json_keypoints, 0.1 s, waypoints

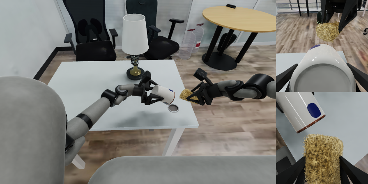R 492 -187 152, 39 60 -70, 82 -57 -2, 48. L 519 -48 143, 0 -98 -18, -100 0 -1, 72. Base. Camera 63 59 625, 69 0 -72, 0 -100 0
{"right": {"points": [445.2, -258.7, 236.3, 464.3, -167.9, 153.1, 520.0, -206.3, 151.5]}, "left": {"points": [518.4, 69.8, 163.9, 472.8, -48.4, 142.0, 565.2, -48.2, 143.3]}, "base": [0.0, 0.0, 0.000]}

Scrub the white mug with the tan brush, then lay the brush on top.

{"right": {"points": [443.7, -266.3, 232.5, 480.7, -187.8, 148.7, 500.6, -201.5, 148.2]}, "left": {"points": [514.9, 79.7, 178.0, 489.3, -31.2, 132.2, 540.4, -31.5, 132.9]}, "base": [-0.2, 0.0, 0.000]}
